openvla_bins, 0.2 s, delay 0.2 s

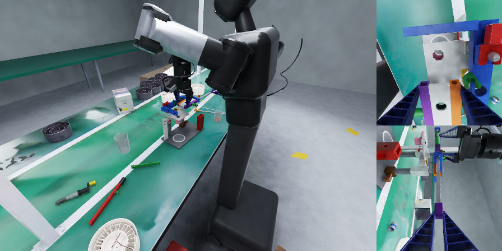R 165 -225 1103, -92 20 -32, 1 -83 -56, 14. L -32 -115 927, -5 87 49, -75 -35 56, 65. Camera 644, 0 -83 -56

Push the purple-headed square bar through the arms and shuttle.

126 129 126 128 128 128 0 128 128 128 128 128 128 56
